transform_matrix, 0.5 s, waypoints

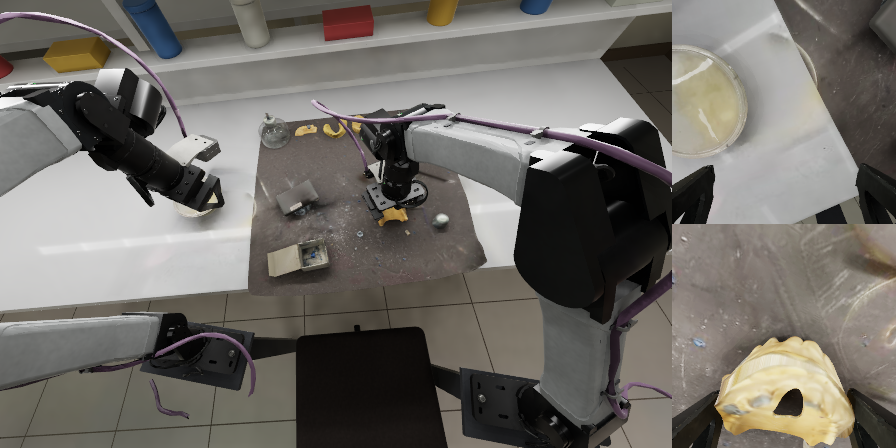R 344 -53 22, -3 -1 -100, 51 -86 -1, 67. L 274 331 138, 16 -5 -99, -28 -96 0, 79. Camera 55 -5 557, 41 12 -91, 15 -99 -7
right matrix: 0.861 0.508 -0.030 0.344 0.508 -0.861 -0.011 -0.053 -0.031 -0.006 -1.000 0.022; gripper: 0.067
left matrix: 0.947 -0.279 0.161 0.274 -0.275 -0.960 -0.048 0.331 0.168 0.001 -0.986 0.138; gripper: 0.079

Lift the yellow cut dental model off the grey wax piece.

right matrix: 0.856 0.516 -0.010 0.347 0.516 -0.856 -0.014 -0.049 -0.016 0.006 -1.000 0.004; gripper: 0.088
left matrix: 0.948 -0.274 0.164 0.274 -0.271 -0.962 -0.045 0.331 0.170 -0.002 -0.985 0.138; gripper: 0.080
